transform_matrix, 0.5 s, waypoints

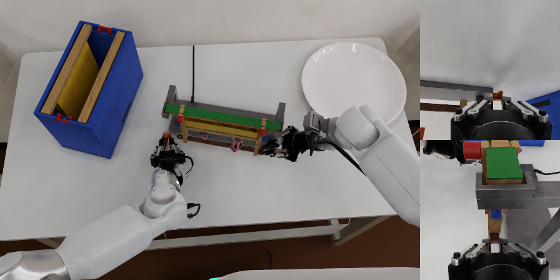R 525 -130 57, 14 61 -78, 98 -22 0, 16. L 584 140 29, 86 11 -50, -12 99 0, 16. Camera 108 26 1081, 40 -1 -91, -2 -100 0
right matrix: 0.171 0.975 0.140 0.525 0.763 -0.221 0.608 -0.130 0.624 0.003 -0.782 0.057; gripper: 0.016
left matrix: -0.500 -0.123 0.857 0.584 -0.061 0.992 0.106 0.140 -0.864 0.001 -0.504 0.029; gripper: 0.016

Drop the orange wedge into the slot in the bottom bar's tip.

right matrix: 0.171 0.975 0.142 0.525 0.763 -0.222 0.607 -0.130 0.624 0.004 -0.782 0.057; gripper: 0.000
left matrix: -0.369 -0.227 0.901 0.562 -0.385 0.920 0.074 0.165 -0.846 -0.319 -0.426 0.052; gripper: 0.000
